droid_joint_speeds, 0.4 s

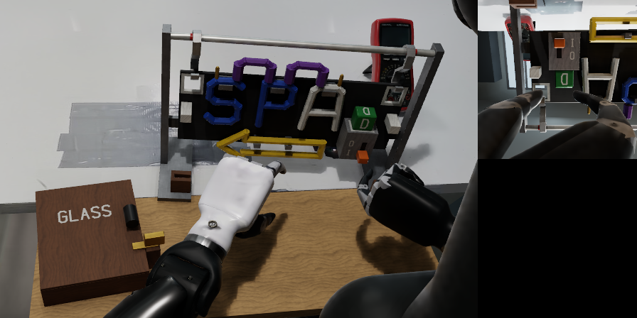R joints -24 -46 43 -28 -133 -7 9, 429 -150 135, 98 -11 -18, 11 99 0, 31, tips -6 86 169, -6 141 177, -16 96 119, -34 97 119, -51 98 109. L joints -27 24 -44 -15 60 19 3, 433 5 97, 54 -58 -62, 60 -26 76, 59, tips -15 82 171, -16 159 177, 1 103 122, 22 107 121, 38 110 118. Camera -115 202 719, 70 -17 -70, -14 -98 10

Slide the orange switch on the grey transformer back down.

done
